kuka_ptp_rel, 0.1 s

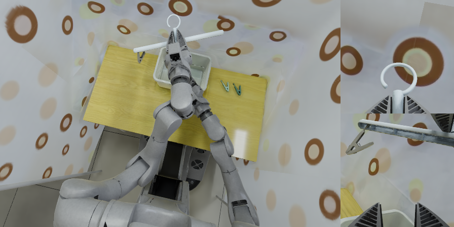R joints -90 -23 -23 -122 -7 -18 19, 567 64 259, 74 66 -14, 65 -65 39, 43. L joints 74 -19 26 -123 -10 52 55, 666 92 397, 93 26 -24, 31 -93 20, 14. Camera 177 7 1087, 22 5 -97, 21 -98 0

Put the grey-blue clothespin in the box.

R: PTP_REL {A1 2.34, A2 -1.90, A3 -4.03, A4 3.44, A5 4.70, A6 4.58, A7 -3.99}
R: GRIP(44.7)
L: GRIP(0.0)
